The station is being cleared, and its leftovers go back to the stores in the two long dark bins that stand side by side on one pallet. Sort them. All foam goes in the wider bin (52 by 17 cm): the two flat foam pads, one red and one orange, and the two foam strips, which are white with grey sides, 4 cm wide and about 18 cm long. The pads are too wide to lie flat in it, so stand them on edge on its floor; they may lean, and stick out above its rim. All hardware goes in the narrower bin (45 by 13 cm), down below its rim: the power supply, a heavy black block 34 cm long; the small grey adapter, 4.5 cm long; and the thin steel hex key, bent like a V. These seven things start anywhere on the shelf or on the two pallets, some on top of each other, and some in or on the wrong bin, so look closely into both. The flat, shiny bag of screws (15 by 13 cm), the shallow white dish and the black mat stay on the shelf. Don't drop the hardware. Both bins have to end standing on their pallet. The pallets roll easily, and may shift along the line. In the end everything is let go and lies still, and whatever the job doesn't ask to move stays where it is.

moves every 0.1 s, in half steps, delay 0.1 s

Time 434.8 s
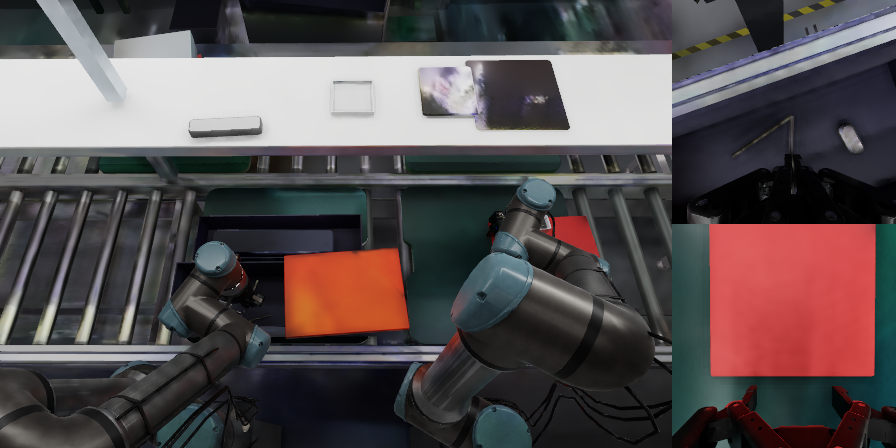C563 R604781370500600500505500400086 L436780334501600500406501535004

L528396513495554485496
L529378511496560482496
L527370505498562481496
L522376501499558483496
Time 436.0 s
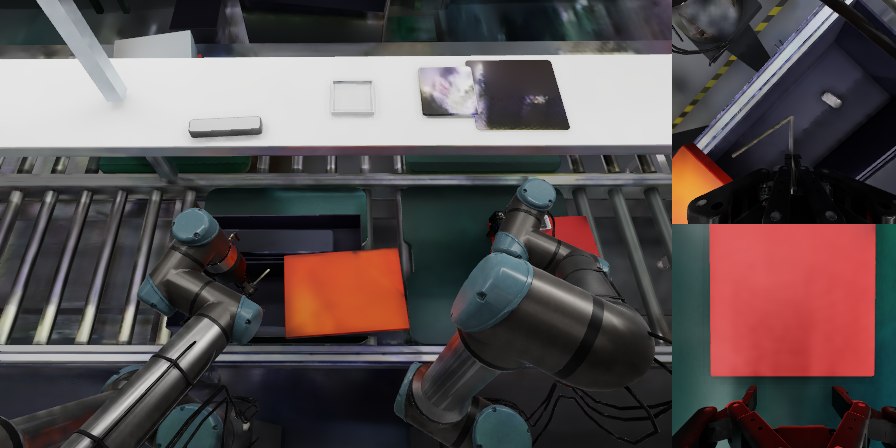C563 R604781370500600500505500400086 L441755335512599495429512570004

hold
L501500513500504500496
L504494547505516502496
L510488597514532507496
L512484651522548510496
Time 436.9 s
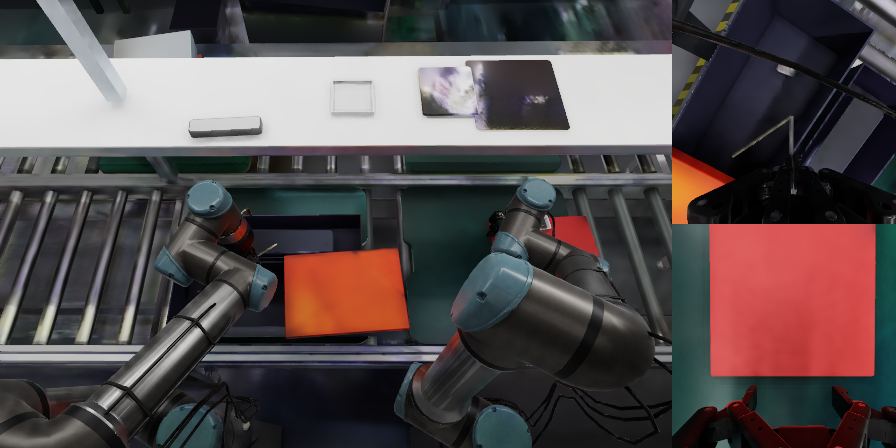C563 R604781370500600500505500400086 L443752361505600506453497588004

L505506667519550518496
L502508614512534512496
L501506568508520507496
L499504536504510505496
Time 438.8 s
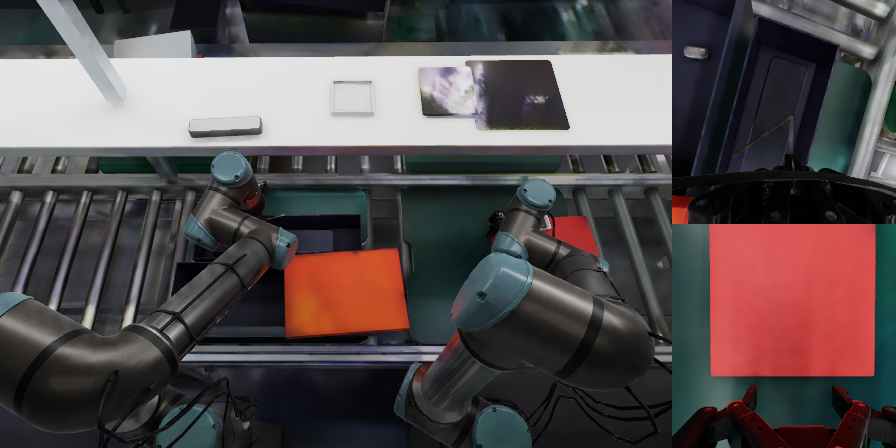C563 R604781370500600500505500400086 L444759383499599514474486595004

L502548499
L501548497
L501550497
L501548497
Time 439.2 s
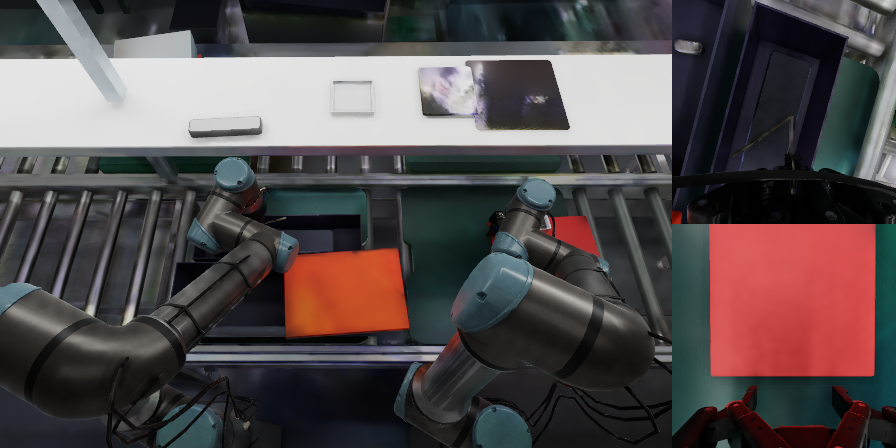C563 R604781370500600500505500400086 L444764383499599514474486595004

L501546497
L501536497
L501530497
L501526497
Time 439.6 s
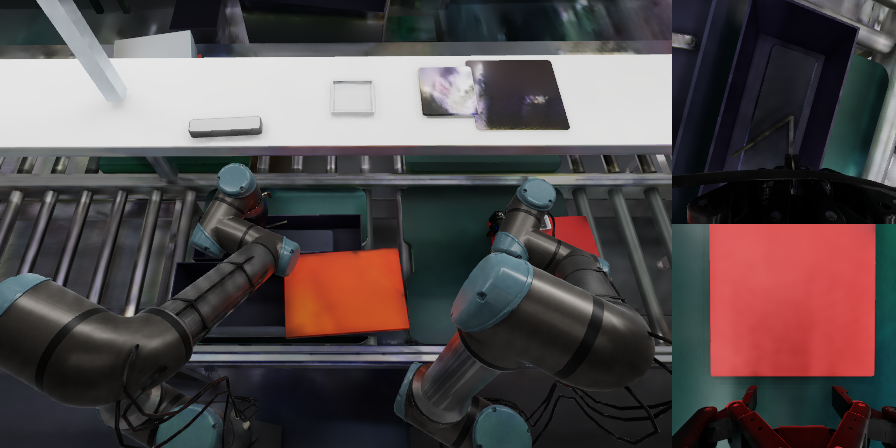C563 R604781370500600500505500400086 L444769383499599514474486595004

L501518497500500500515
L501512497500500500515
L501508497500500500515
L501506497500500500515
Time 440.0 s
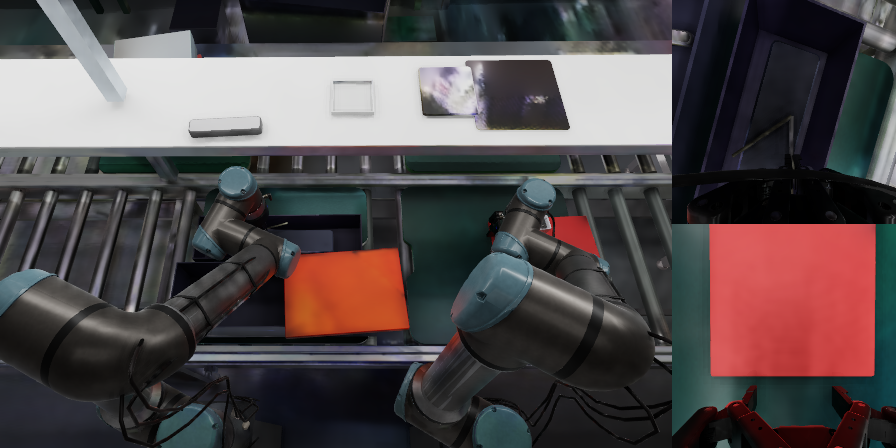C563 R604781370500600500505500400086 L444771383500599514474486595013

L501504497498500501506
hold
hold
hold
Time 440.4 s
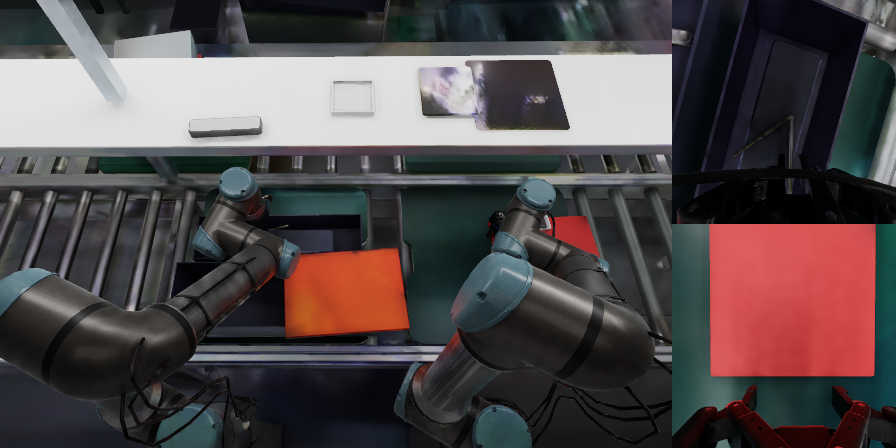C563 R604781370500600500505500400086 L444772383499599514474487595019

hold
hold
hold
hold
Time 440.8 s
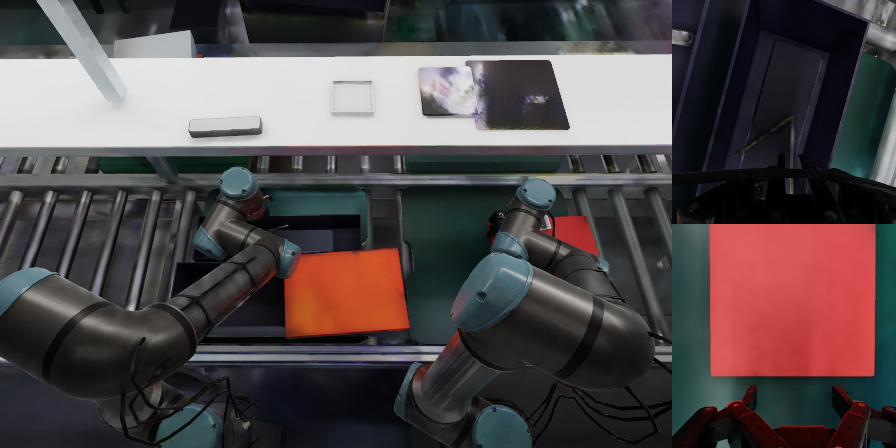C563 R604781370500600500505500400086 L444771383499599513474487596019

L499488498
L498476496
L498464496
L499454494
L500460496
L500460496502500499540
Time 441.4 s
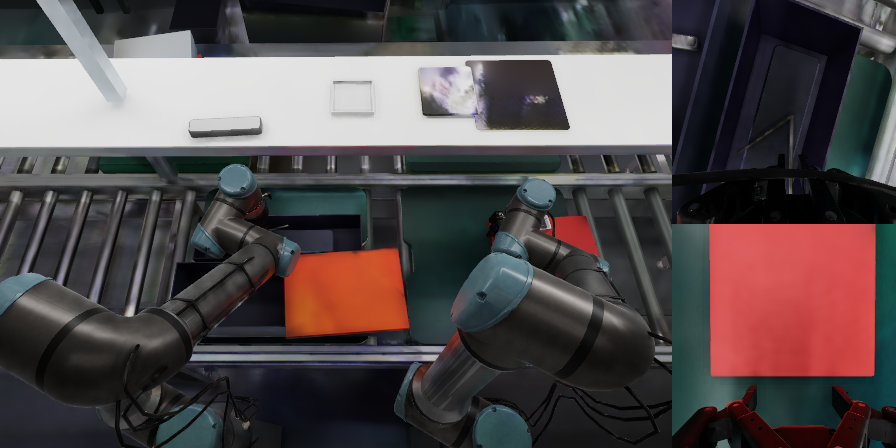C563 R604781370500600500505500400086 L444767382499599513474487596019

L500460496502500499540
L500470496502500499540
L500478496500500500540
L499486498500500500540
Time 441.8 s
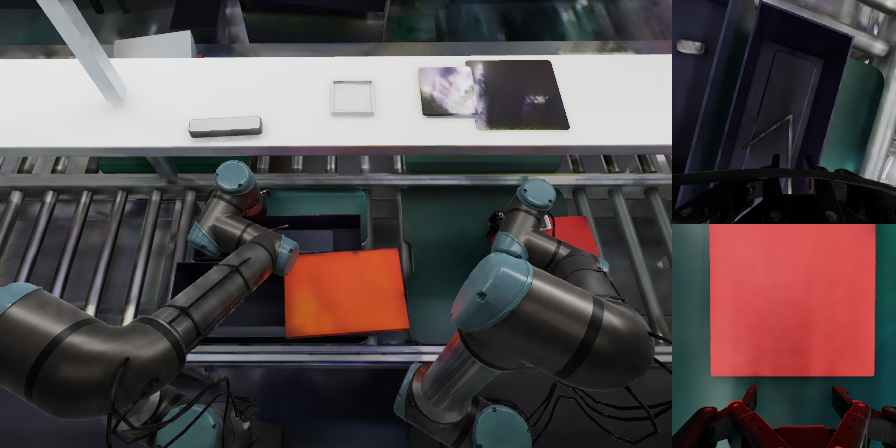C563 R604781370500600500505500400086 L444763382499599514474487596046

L499492498500500500540
L500496500500500500529
L500496500500500500529
L500498500502500499519
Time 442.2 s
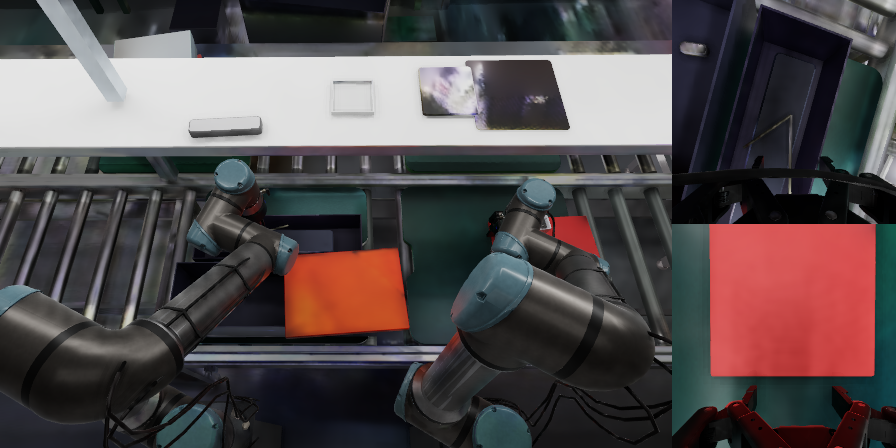C563 R604781370500600500505500400086 L444763382499599513474487596083

L500498500502500499505
hold
hold
hold
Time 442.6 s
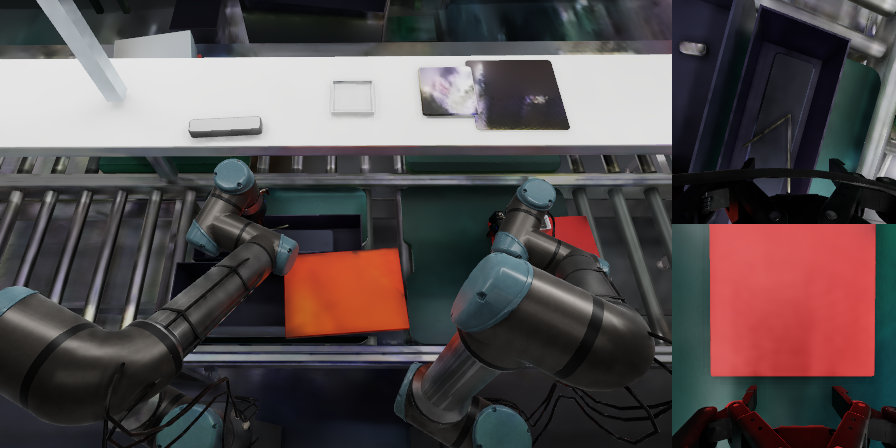C563 R604781370500600500505500400086 L444762382499599514474486595087

hold
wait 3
L498500496497498499500
L490494489497490499500
L482488475497478497500
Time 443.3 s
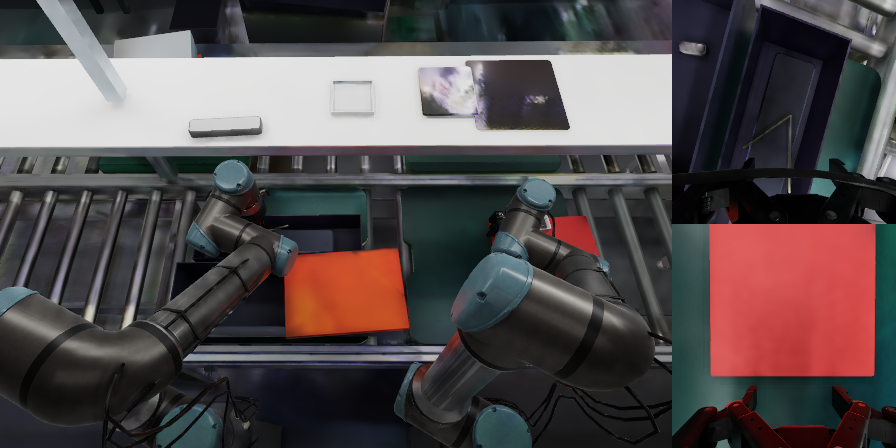C563 R604781370500600500505500400086 L444762381499599514473486595087

L469478461498462496500
L457472445497448495500
L448468429497436495500
L440466418497426495500
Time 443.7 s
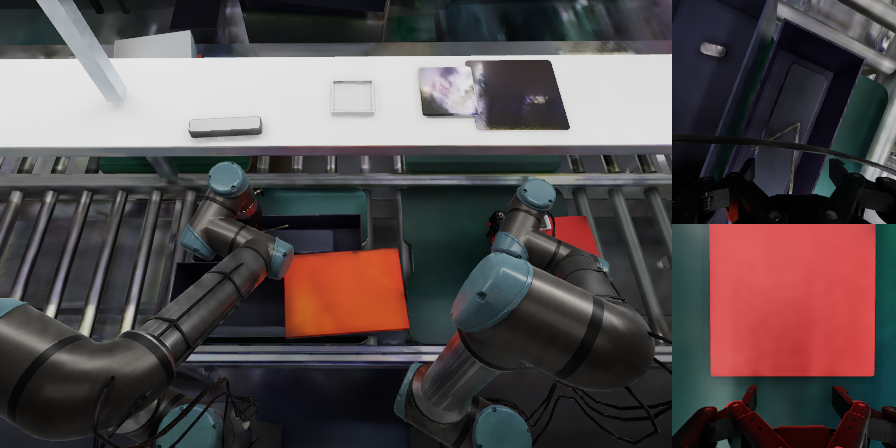C563 R604781370500600500505500400086 L440760376499599513458488590087

L436466409496418495500
L433468403495414494500
L432470401495412494500
L435474402497416495500
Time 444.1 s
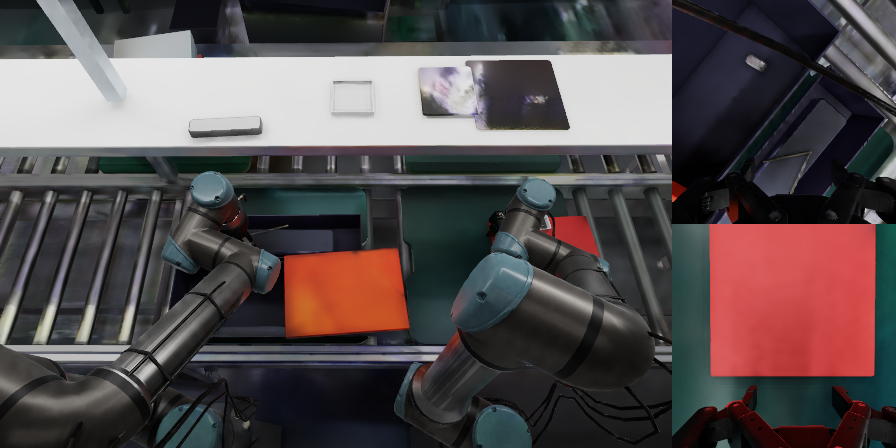C563 R604781370500600500505500400086 L433756365497599511430491571087

L441478406497420495500
L448484416498430496500
L457488430498442496500
L468492449499456498500
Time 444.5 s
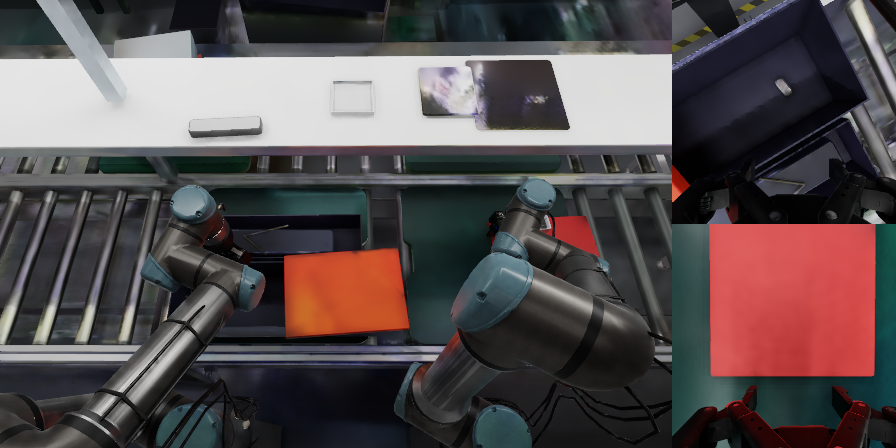C563 R604781370500600500505500400086 L426753355496600509411493545087

L478496466499472498500
L487498482500484500500
L493500490500492500500
L496500495
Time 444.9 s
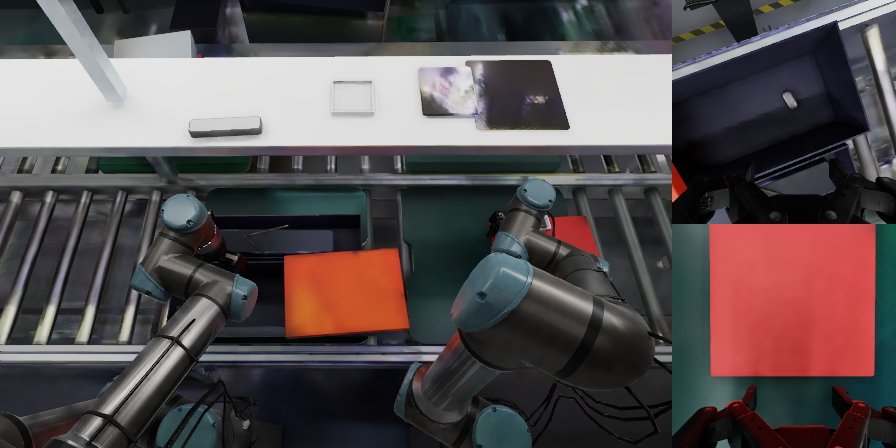C563 R604781370500600500505500400086 L424753351496600508406493534087

hold
hold
L491512491497492499500
L477544469496472495500
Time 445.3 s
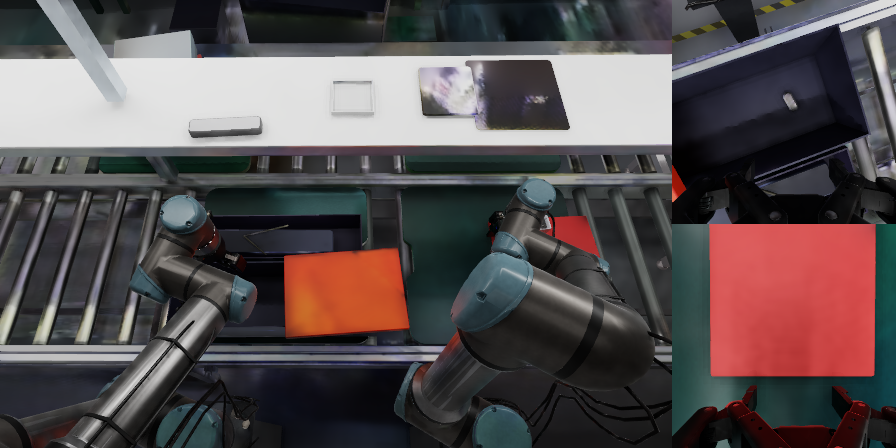C563 R604781370500600500505500400086 L423753350496600508406493533087

L461580439492446493500
L445612411489426490500
L442624394486416489500
L449608404489426490500
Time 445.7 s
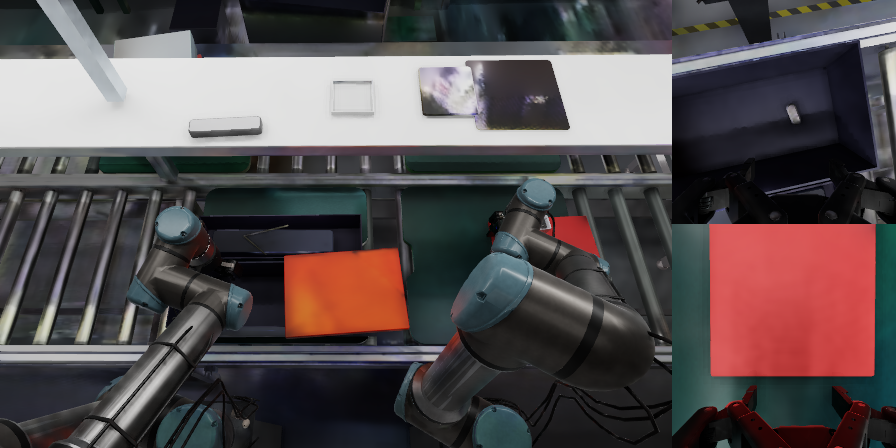C563 R604781370500600500505500400086 L418762342497600504401497511087

L465578428490446493500
L479548455494466496500
L489526476497482499500
L495512489499492498500
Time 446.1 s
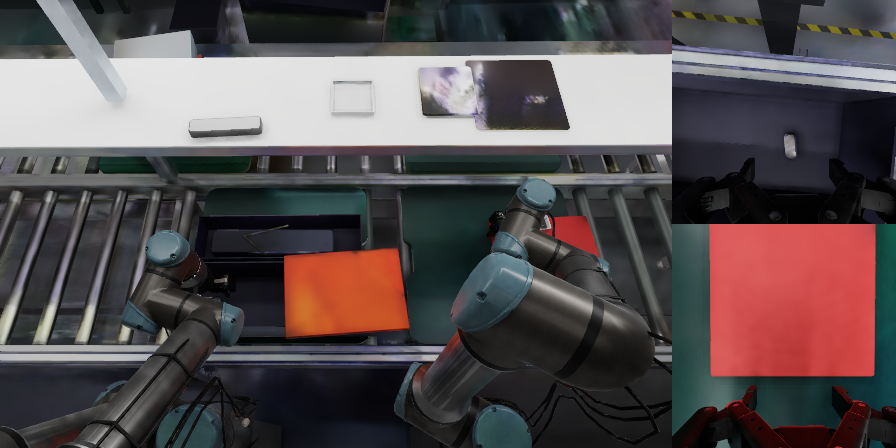C563 R604781370500600500505500400086 L414771334500600500401500489087

L498506496
hold
hold
hold
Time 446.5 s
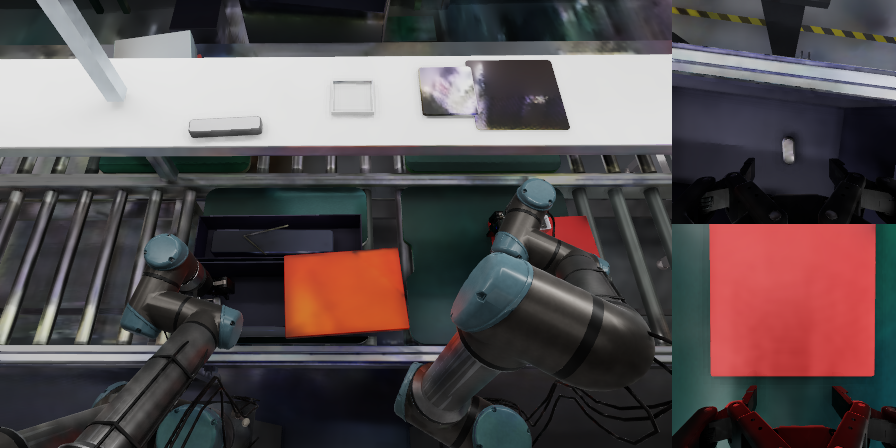C563 R604781370500600500505500400086 L413772333500600500401500487087

hold
hold
L500510500500500500483
L500522500500498500483
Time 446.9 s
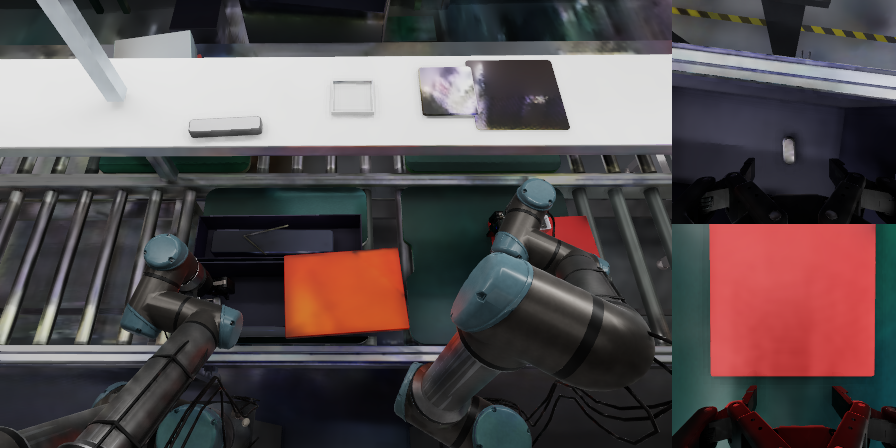C563 R604781370500600500505500400086 L413772334500600500401500487087

L502526499500496500483
L502536499
L502538499500496500486
L500542500501498502492
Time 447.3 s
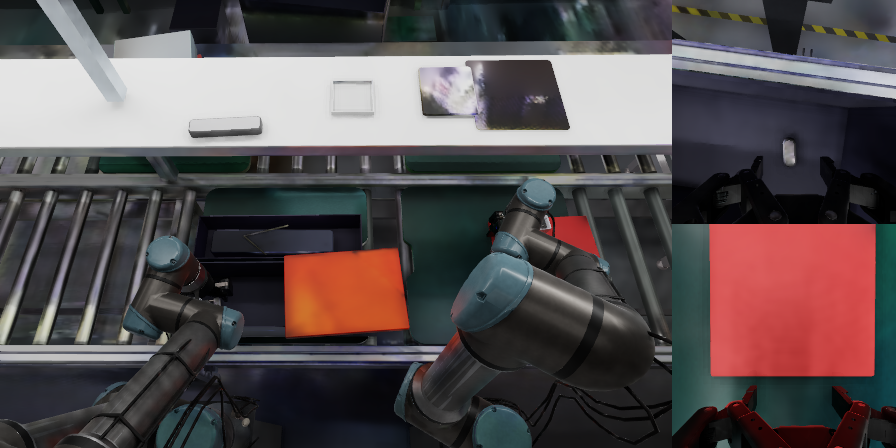C563 R604781370500600500505500400086 L414776334500600500401500486070

L500540500501498502492
L500538500501500502492
L500536500
L500532500
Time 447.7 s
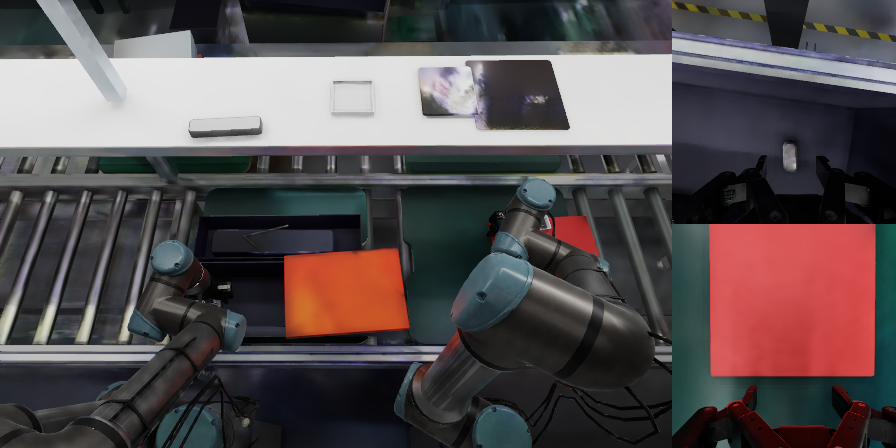C563 R604781370500600500505500400086 L414781334500600500401500486062

L500530500
L500524500
L502522499
L502520499
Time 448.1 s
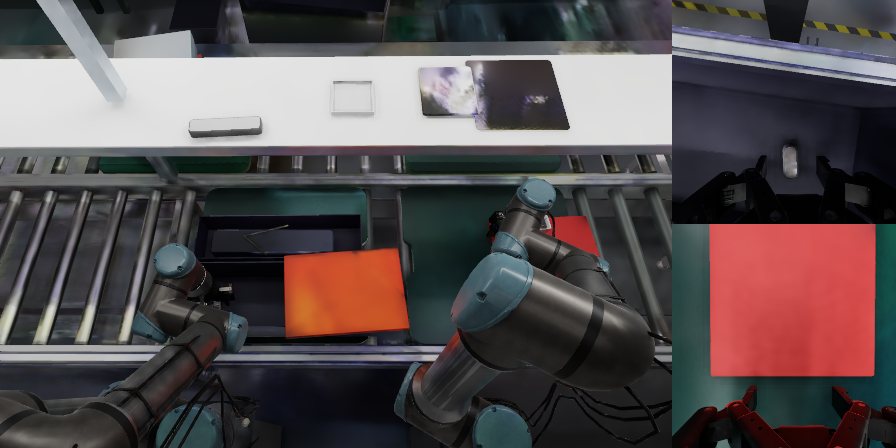C563 R604781370500600500505500400086 L414784334500600500401500486062

L502514499
L500510500498498501460
L500506500498498501460
L500502500500498500460
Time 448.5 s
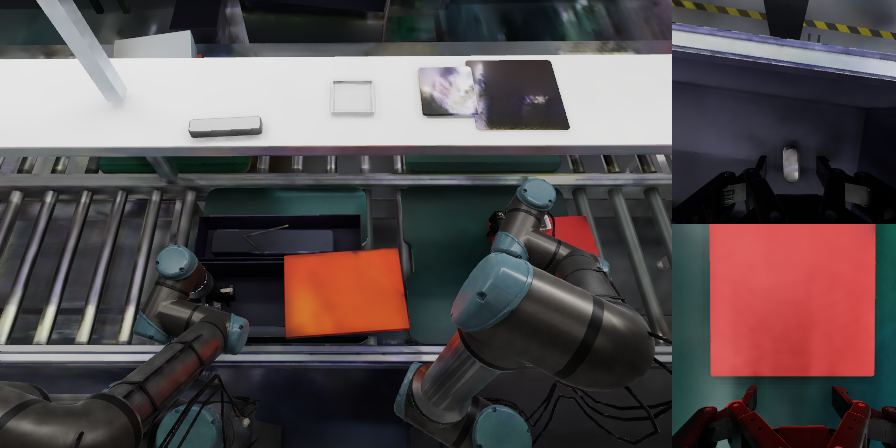C563 R604781370500600500505500400086 L414786333500600500401500486062

hold
L501500502500500500460
L500500500500500500465
L500500500500500500478
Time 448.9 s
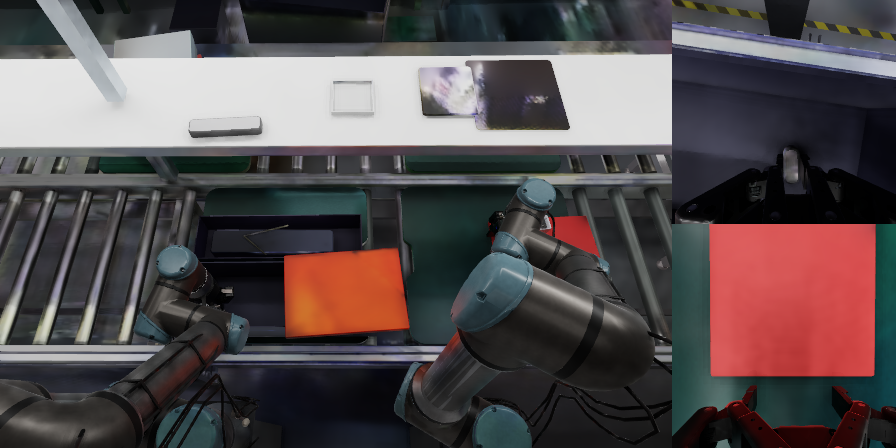C563 R604781370500600500505500400086 L414786334500600500401500485022

L500500500500500500478
L500500500500500500480
L500500500500500500480
L500500500500500500480
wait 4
L500488500
L500476500
L500464500
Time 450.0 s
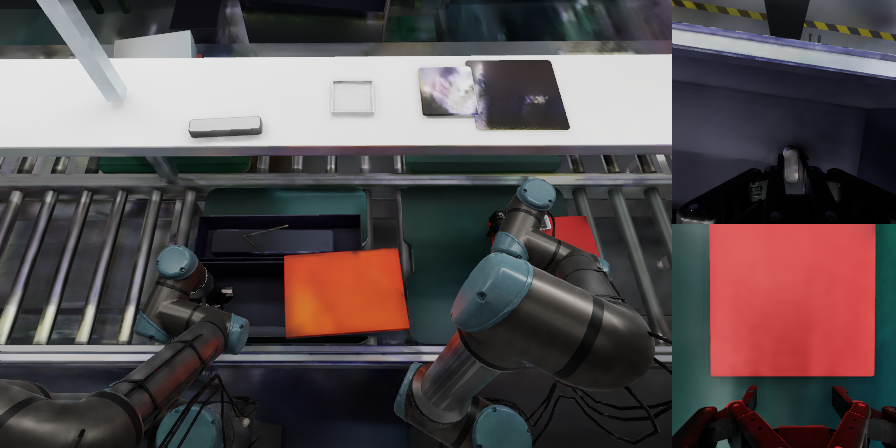C563 R604781370500600500505500400086 L414786333500600500401500485020

L501464502
L501472502
L500482500
L500488500
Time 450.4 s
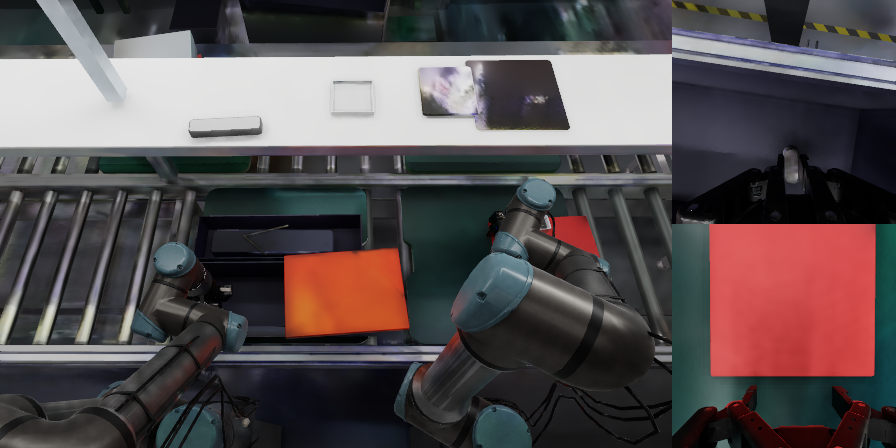C563 R604781370500600500505500400086 L414782333500600500401500485020

L500494500
L501496502
hold
hold
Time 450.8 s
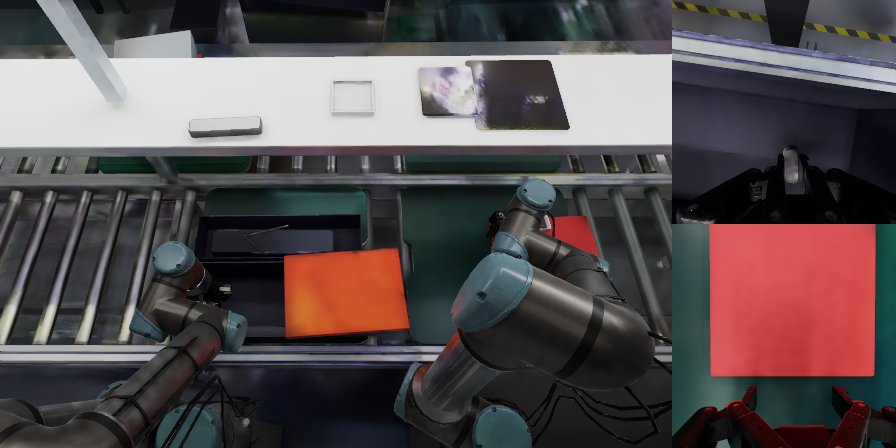C563 R604781370500600500505500400086 L414781334500600500401500485020

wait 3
L506472517502498499490
L516402548506492495490
L522330571512484492490
L521308570514484491490
L515344552510486493490
L507394530506490495490
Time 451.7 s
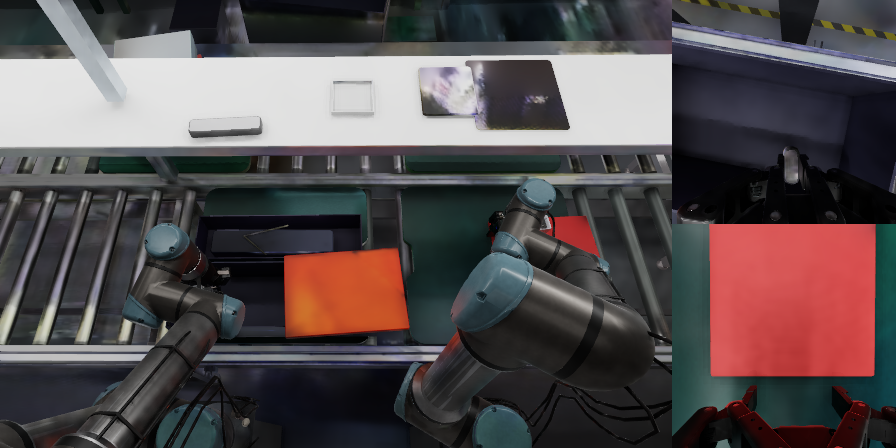C563 R604781370500600500505500400086 L416762342502600505402503480020

L504440514504494498490
L501470506
L501486502
L500494500
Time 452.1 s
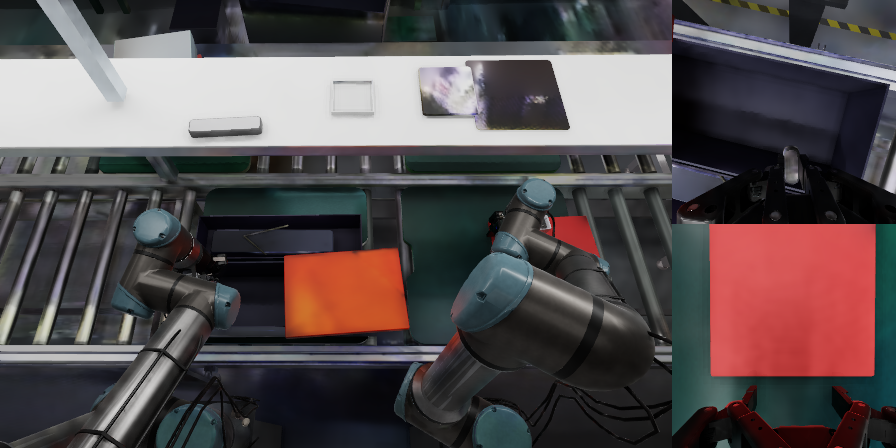C563 R604781370500600500505500400086 L417755344503600506403505478020

hold
hold
L502498519498504501490
L506492566496514502490
L510488627494526505490
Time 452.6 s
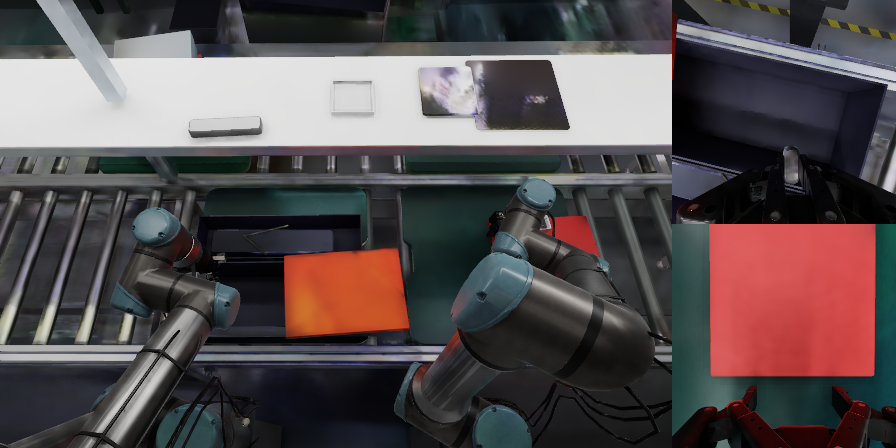C563 R604781370500600500505500400086 L417754345503600506402504478020

L511494680490536507490
L511506704488540508490
L508514684490536507490
L504518633491526504490
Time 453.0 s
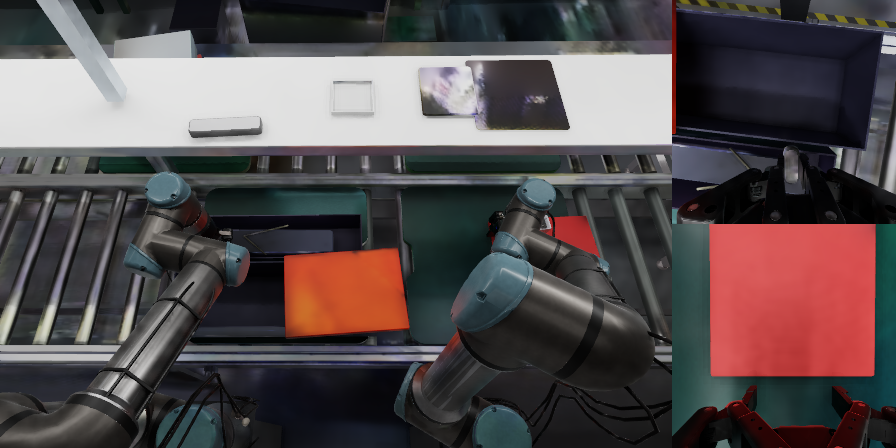C563 R604781370500600500505500400086 L419753366501600502400501492020

L500516581495516503490
L498512543496508502490
L498508519
L497506508
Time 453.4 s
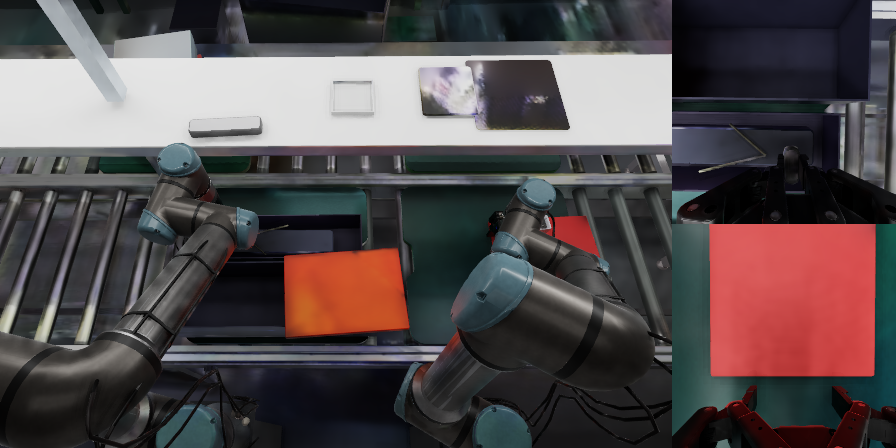C563 R604781370500600500505500400086 L419754376500600500400500499020

L497504503
L498504501
hold
hold
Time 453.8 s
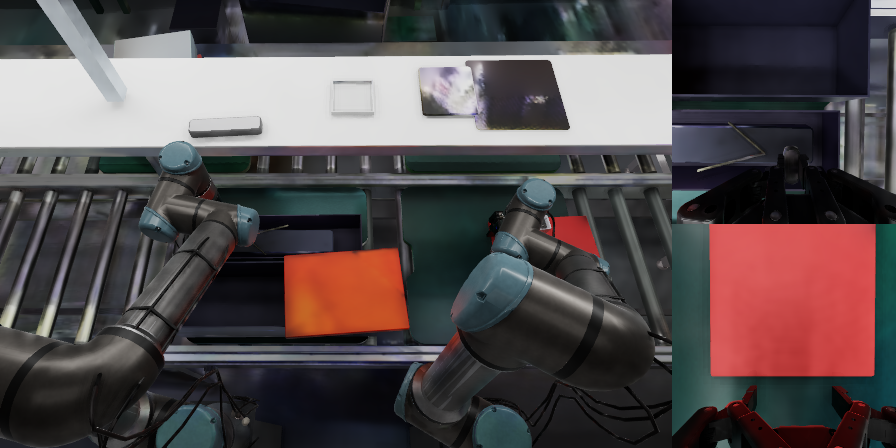C563 R604781370500600500505500400086 L419755376500600499400500499020

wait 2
L500512500
L502524499
L501536497
L501544497
L501546497
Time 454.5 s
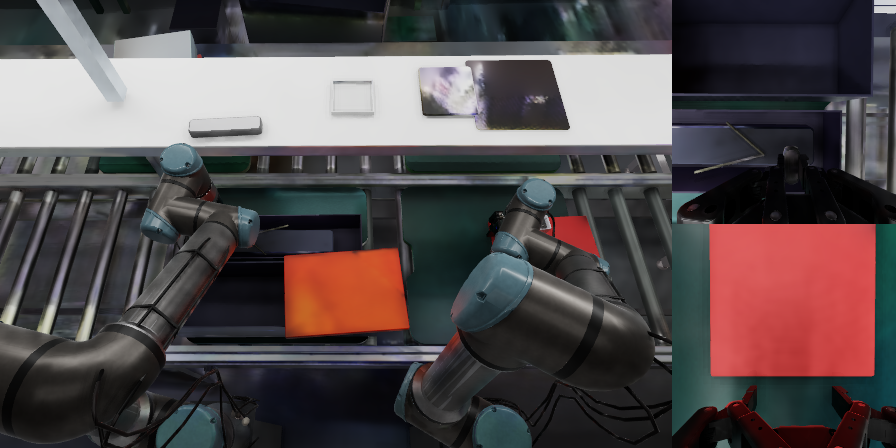C563 R604781370500600500505500400086 L419758376500600500400500499020

L502544499
L502544499
L502546499
L502548499
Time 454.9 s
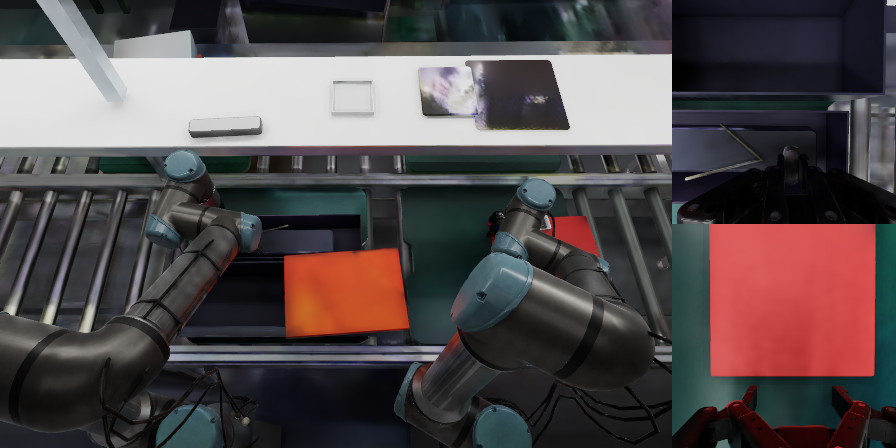C563 R604781370500600500505500400086 L419763376500600500400500499020

L502548499
L502548499
L502544499
L502534499
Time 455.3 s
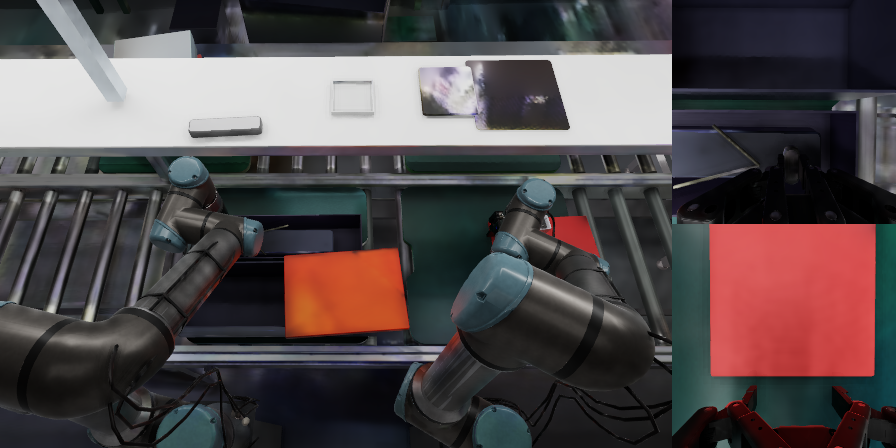C563 R604781370500600500505500400086 L419769376500600500400500499020

L502528499
L502524499
L502516499500502500515
L502512499500502500515
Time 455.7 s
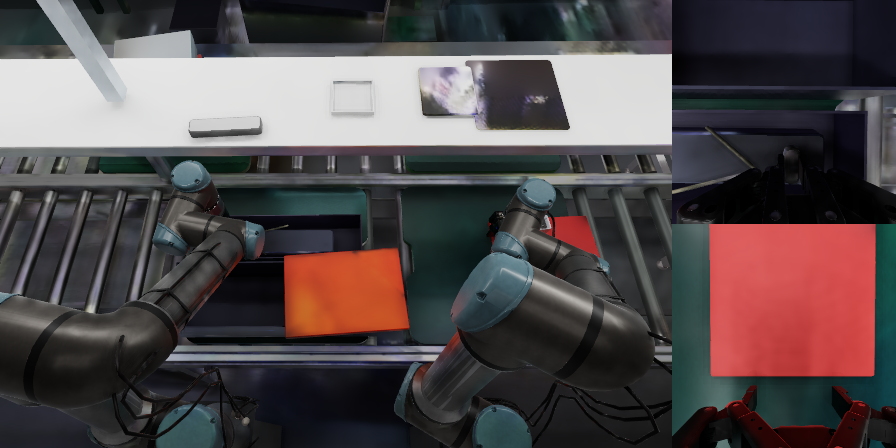C563 R604781370500600500505500400086 L419772376500600500400500499020

L502506499500502500515
L502504499500500500515
L502502499500500500511
hold
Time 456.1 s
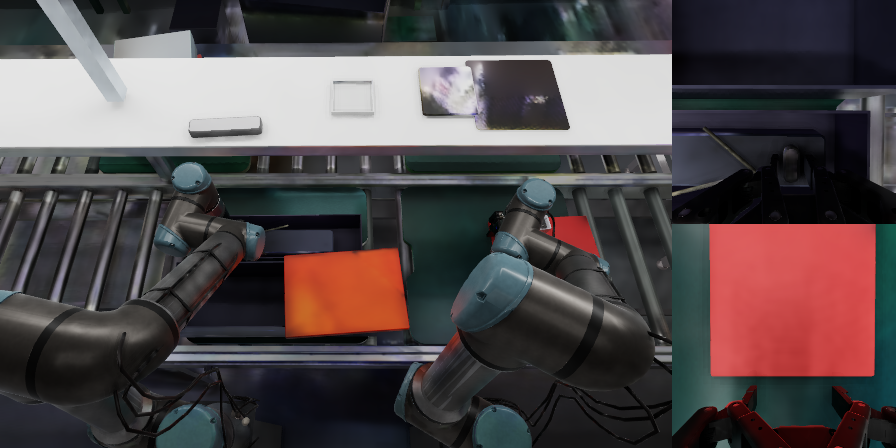C563 R604781370500600500505500400086 L419773376500600500400500500034

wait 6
L500488500
L500476500
L500464500
L499454503
L499456503
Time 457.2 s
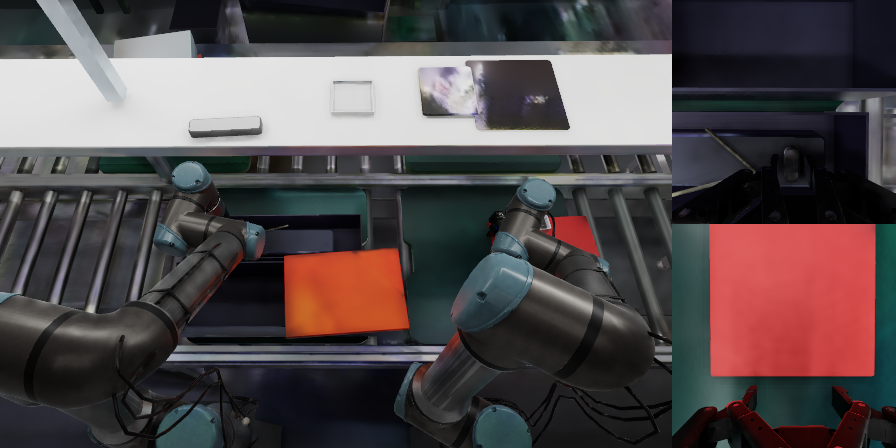C563 R604781370500600500505500400086 L419771376499600499400499500034

L499458503502500499540
L499458503502500499540
L501466502502500499540
L501476502500500500540
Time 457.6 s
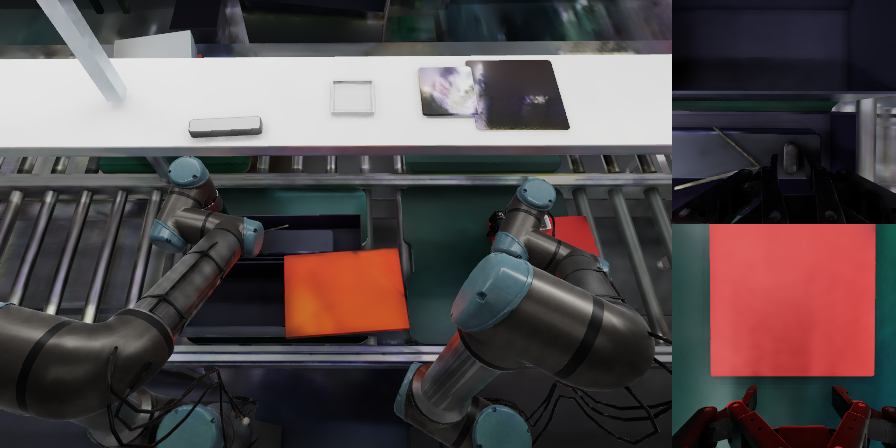C563 R604781370500600500505500400086 L419766376500600499400500500047

L501484502500500500540
L499490503500500500526
L499492503500500500513
L499494503502500499513
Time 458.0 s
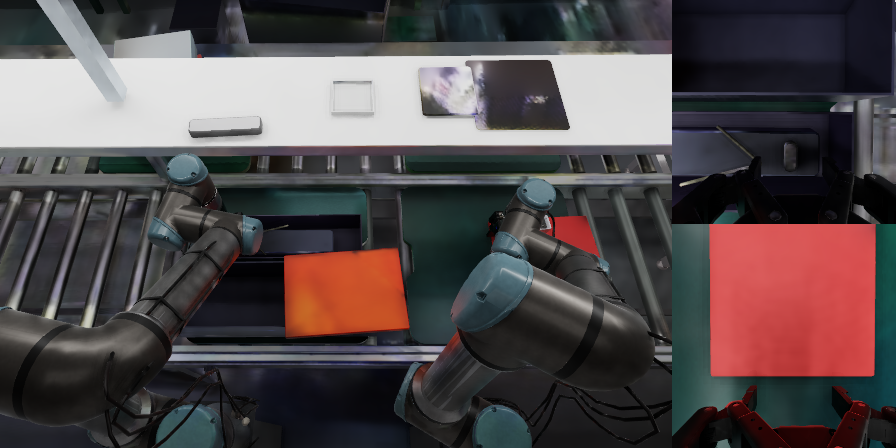C563 R604781370500600500505500400086 L419765376499600499400499500084

L499494503
hold
hold
hold
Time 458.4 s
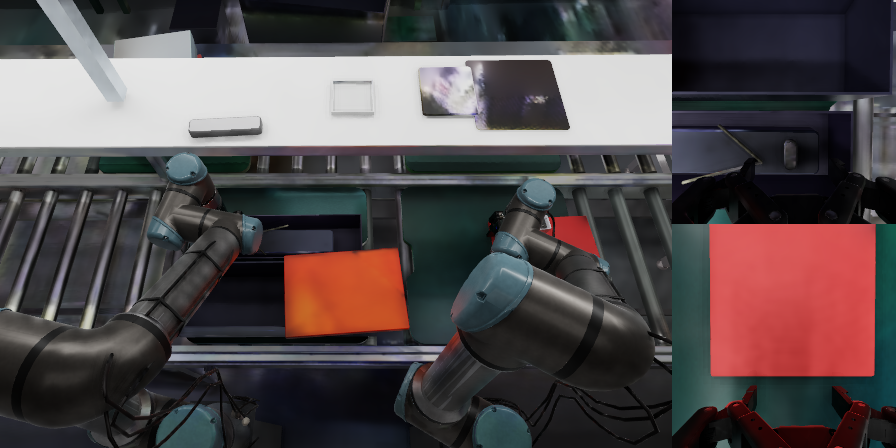C563 R604781370500600500505500400086 L419764376500600500400500500087

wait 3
L505476511502506499500
L517408536509522500500
L530310565520544500500
L541208580531566501500
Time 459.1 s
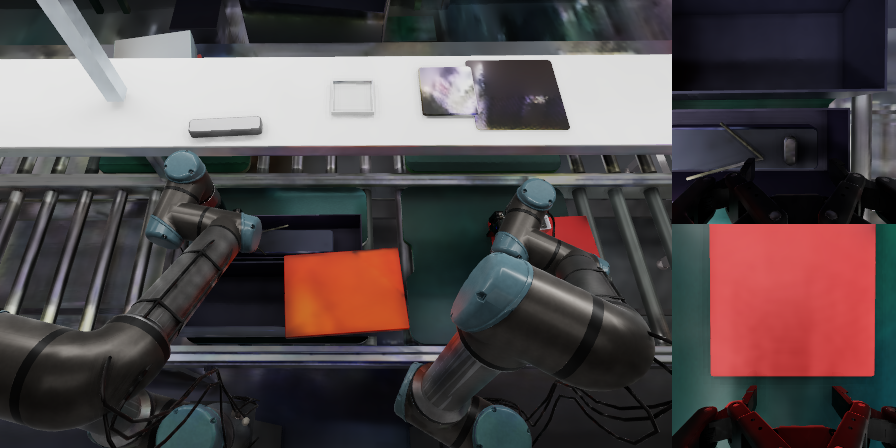C563 R604781370500600500505500400086 L420758379500600502400500504087

L535244565527558501500
L526306541521542502500
L523278525523546502500
L520258510526550503500
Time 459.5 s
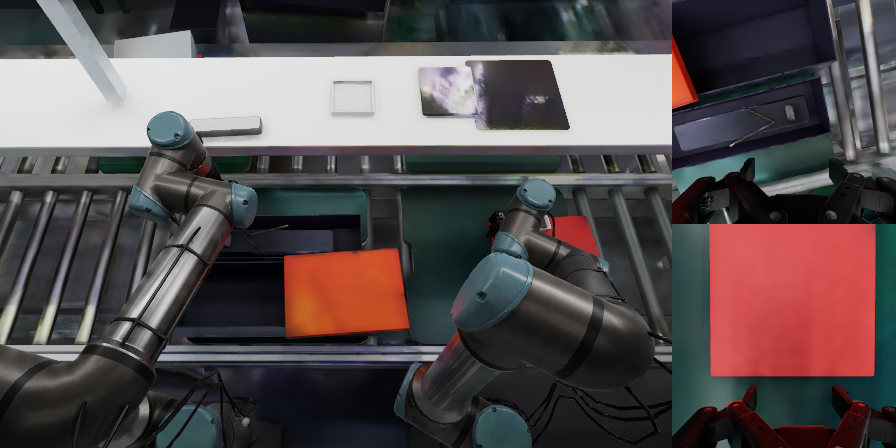C563 R604781370500600500505500400086 L424729386502599513404498527087

L515296504521542503500
L514318496520538504500
L508382494512524503500
L506426495508516503500
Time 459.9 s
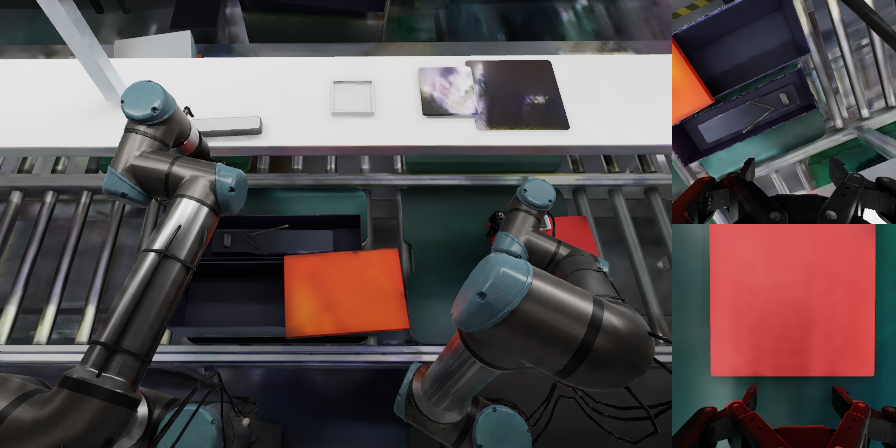C563 R604781370500600500505500400086 L425704387504598521410494543087

L503460497505508502500
L502480499
L502490499
L502494499
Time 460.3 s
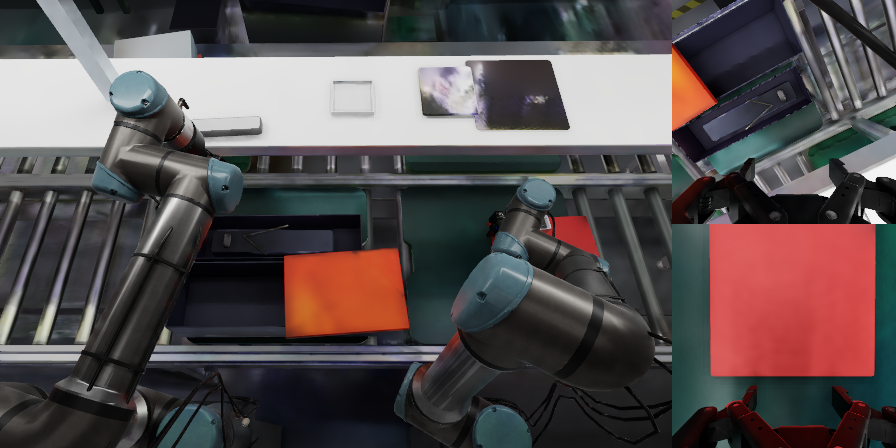C563 R604781370500600500505500400086 L426700387504597523411492546087

hold
hold
hold
L502500504498502501500
